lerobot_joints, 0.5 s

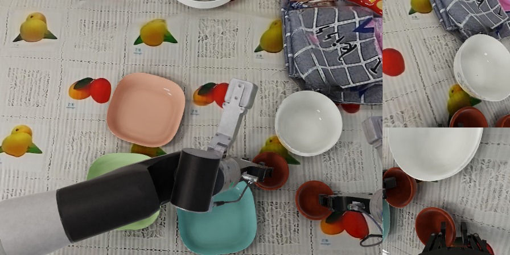R joints 33 83 -66 -111 106 39 -12, 317 -277 27, 21 36 -91, 15 -93 -33, 25. L joints -45 12 76 -89 -109 28 55, 377 -127 30, 29 -43 -86, -33 -88 33, 25. Camera 172 -17 981, 28 1 -96, 3 -100 0
{"right_j1.pos": 32.5, "right_j2.pos": 82.8, "right_j3.pos": -65.5, "right_j4.pos": -110.9, "right_j5.pos": 106.3, "right_j6.pos": 38.8, "right_j7.pos": -12.4, "right_grip.pos": 36, "left_j1.pos": -45.1, "left_j2.pos": 12.5, "left_j3.pos": 76.0, "left_j4.pos": -88.5, "left_j5.pos": -108.8, "left_j6.pos": 28.4, "left_j7.pos": 54.6, "left_grip.pos": 37}

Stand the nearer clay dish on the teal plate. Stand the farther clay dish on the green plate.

{"right_j1.pos": 32.5, "right_j2.pos": 82.7, "right_j3.pos": -65.6, "right_j4.pos": -110.9, "right_j5.pos": 106.3, "right_j6.pos": 38.7, "right_j7.pos": -12.4, "right_grip.pos": 0, "left_j1.pos": -45.0, "left_j2.pos": 12.7, "left_j3.pos": 76.2, "left_j4.pos": -88.7, "left_j5.pos": -108.2, "left_j6.pos": 28.3, "left_j7.pos": 54.0, "left_grip.pos": 0}
